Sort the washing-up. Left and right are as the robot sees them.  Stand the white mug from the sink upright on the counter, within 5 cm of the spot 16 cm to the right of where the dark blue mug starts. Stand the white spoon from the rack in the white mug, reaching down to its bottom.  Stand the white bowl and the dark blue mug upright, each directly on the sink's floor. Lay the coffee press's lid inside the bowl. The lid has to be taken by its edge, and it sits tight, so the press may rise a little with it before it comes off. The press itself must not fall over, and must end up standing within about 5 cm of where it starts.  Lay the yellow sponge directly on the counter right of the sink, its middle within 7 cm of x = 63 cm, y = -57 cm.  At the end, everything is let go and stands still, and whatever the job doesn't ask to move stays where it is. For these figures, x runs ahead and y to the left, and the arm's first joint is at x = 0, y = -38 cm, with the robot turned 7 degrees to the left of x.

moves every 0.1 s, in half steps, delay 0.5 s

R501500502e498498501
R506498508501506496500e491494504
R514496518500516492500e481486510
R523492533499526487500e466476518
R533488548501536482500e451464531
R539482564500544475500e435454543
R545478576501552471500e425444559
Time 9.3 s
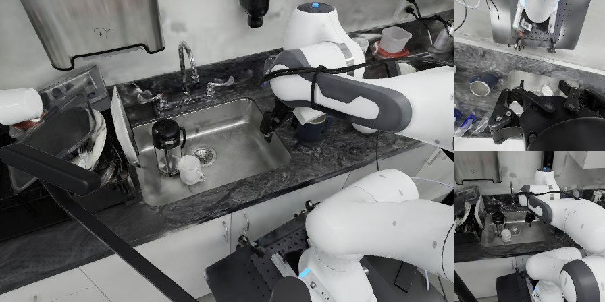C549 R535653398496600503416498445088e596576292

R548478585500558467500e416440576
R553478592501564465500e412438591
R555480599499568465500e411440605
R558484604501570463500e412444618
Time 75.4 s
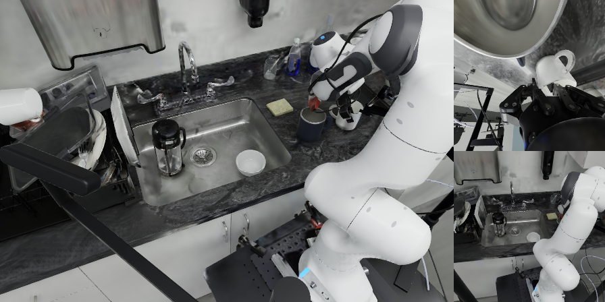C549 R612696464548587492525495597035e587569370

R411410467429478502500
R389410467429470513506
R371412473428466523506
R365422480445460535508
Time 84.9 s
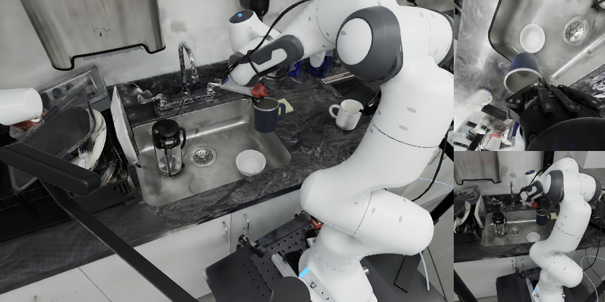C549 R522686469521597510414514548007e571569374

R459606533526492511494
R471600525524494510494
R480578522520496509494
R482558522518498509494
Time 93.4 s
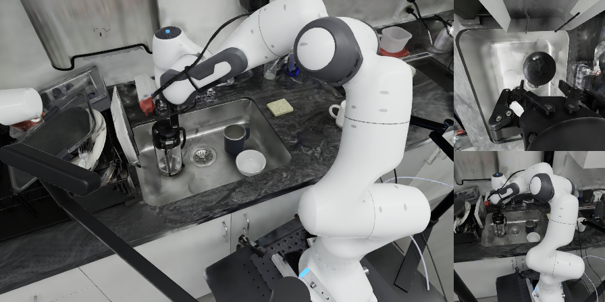C549 R453690447492600504472494596087e553579386

R468530502
R466524504
R466520506
R463520509
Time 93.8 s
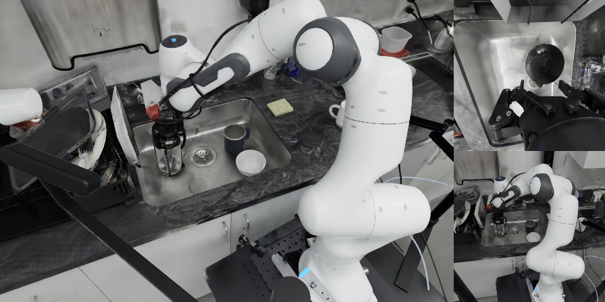C549 R456695447492600504472494596087e553580386

R461520508
R457518505
R459520506
R463522507
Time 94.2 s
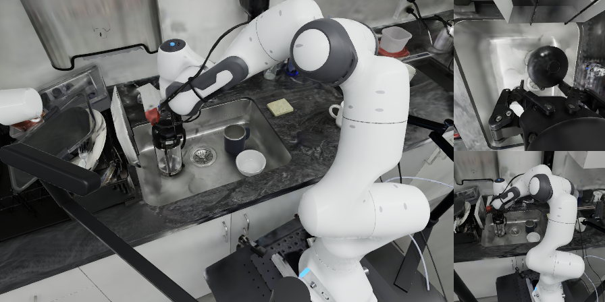C549 R454696445492600504470494595087e552580386

R469524508
R473524509
R473524509
R477524509
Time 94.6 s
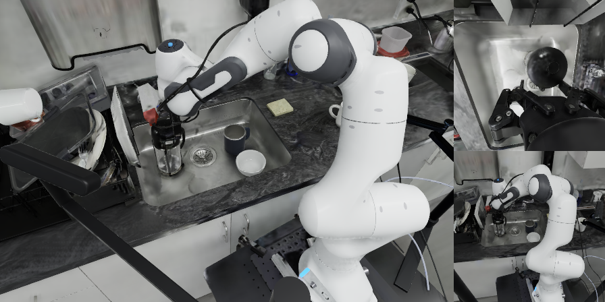C549 R453696445492600504470493595087e551580386

R482522506
R492520500
R499520496
R504520493
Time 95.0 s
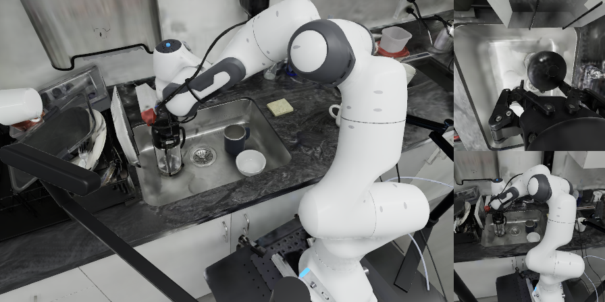C549 R451696445492600505471492595087e550581387

R504520491
R504520491
R510520492
R518520494
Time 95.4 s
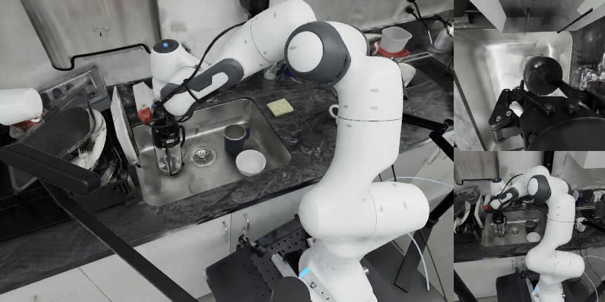C549 R448696447490599506472491596088e550583389

R524520496
R530518497
R535520499
R541520500
R538518497
R534518494
R530518489496496499500
R528518487496496499500
R528518487496496499500
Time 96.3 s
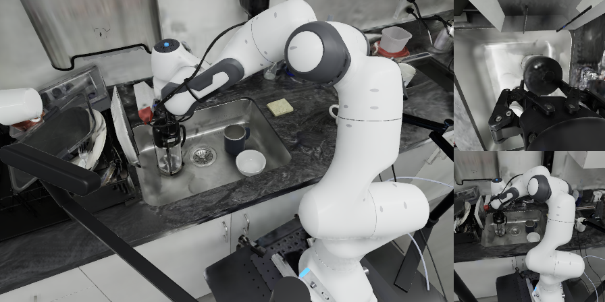C549 R449696448490599506473491596088e550583389

R526518486496496499500
R526518486496494499500
R526518486496494499500
R526518486496494499500
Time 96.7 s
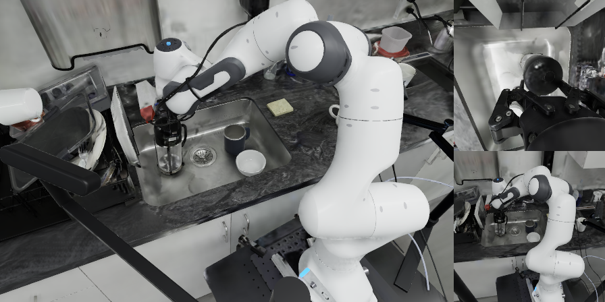C549 R450697449490599506474491596088e550583389

R526518486496494499500
R521516483496494499500
R516514479496494499500
R512512478496494499500
R506510475496494499500
R503508474496496499500
R501506473497496497500
R502502476
R505494481
R507488481
R509480482
R518476488
R527472492
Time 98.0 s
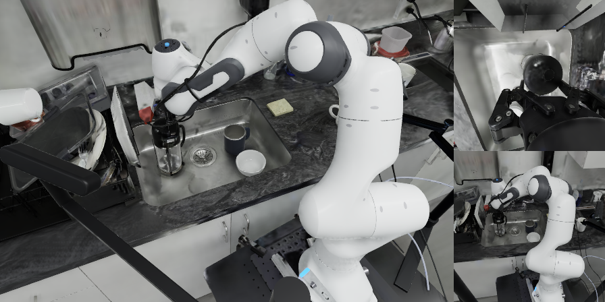C549 R449697448490599506473492596088e550583389

R539476500
R550480505
R547482502
R541492494
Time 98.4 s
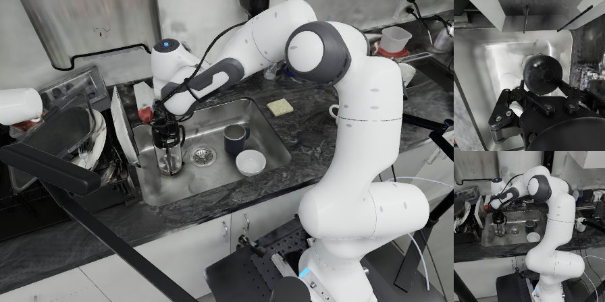C549 R449696447491599506472492596088e550583389

R535500486
R527504482498494500500
R525502484
R522504487
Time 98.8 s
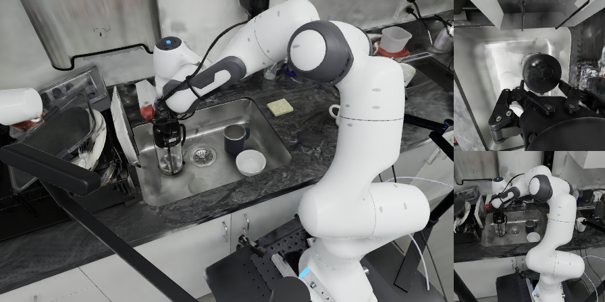C549 R451696449491599505474492596088e551583389

R521508491
R521512491
R519510490
R515506491
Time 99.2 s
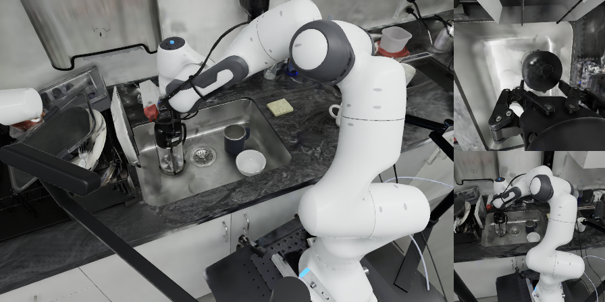C549 R453697450491600505474493596088e552583390

R513502491
R512500493500494500500
R512498493500494500500
R512498493502494500500
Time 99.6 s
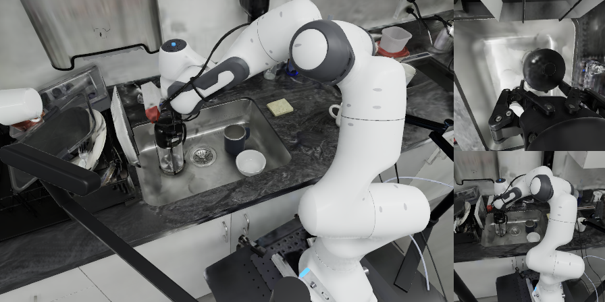C549 R454699449491600504474494596088e552583390

R512498495
R512496495
R512494495
R510492494
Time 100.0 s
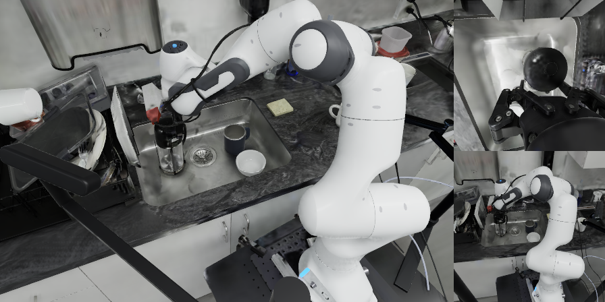C549 R455699449491600504473494596088e552583390

R508490494
R505490495
R503492497
R501494496
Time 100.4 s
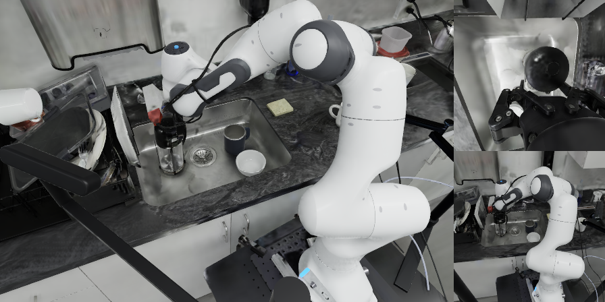C549 R455700449490599504472493596088e553583390

R499496498
hold
hold
hold
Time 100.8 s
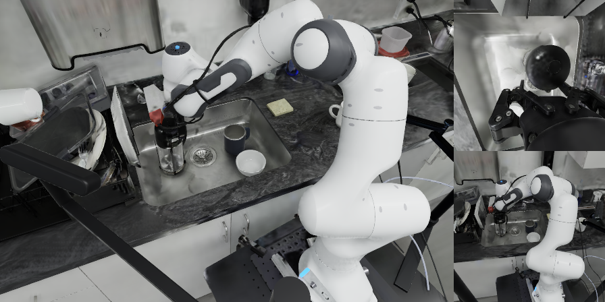C549 R456700448491599505471493595088e553582389

hold
R498502508498492500500
R500502515500484500500
R501502521500478500500
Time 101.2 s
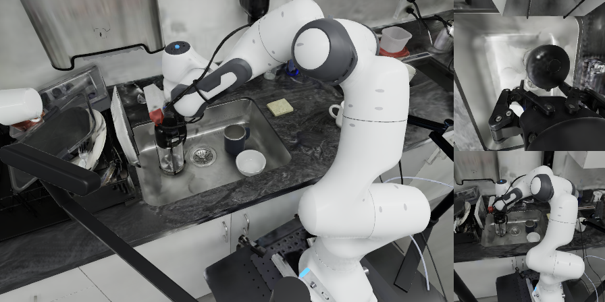C549 R456699448491599505471493595088e553582388

R500502525500476502500
R491504520498482501500
R480506513498488501500
R472508505496494501500
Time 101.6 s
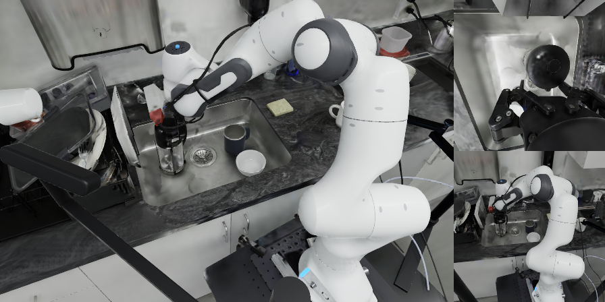C549 R457699448491599505469492595088e554582388

R468510504496496501500
R466510504
R466512506
R466512506
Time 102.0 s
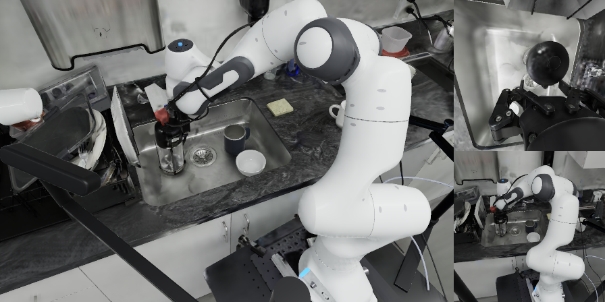C549 R458698450491599506460491591088e554582389

R464514505
R462514505
R462516503
R466518504
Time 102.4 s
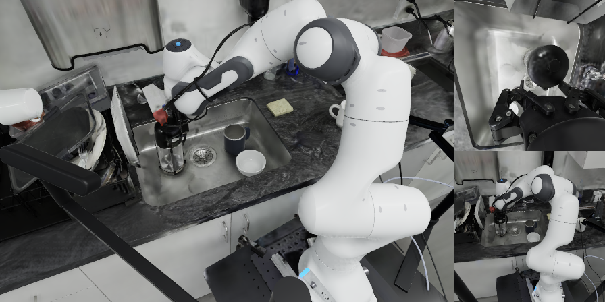C549 R456697449491599505459491591088e554582388

R472518505
R476520506
R478520507
R478520507
